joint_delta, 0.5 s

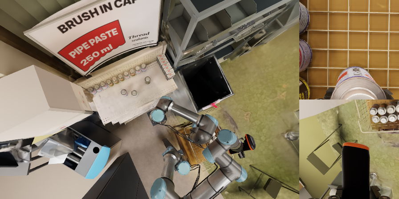R joints 111 -112 97 -92 -135 26, 363 -174 519, 45 -59 -67, 35 81 -48, 40. L joints 34 -22 103 -171 -96 -140, 399 -154 -321, -8 -6 -99, -99 12 7, 65. Camera -73 251 1365, 6 14 -99, 90 -44 -1

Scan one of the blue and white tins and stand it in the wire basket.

R500500500500500500461 L500508495497500499460
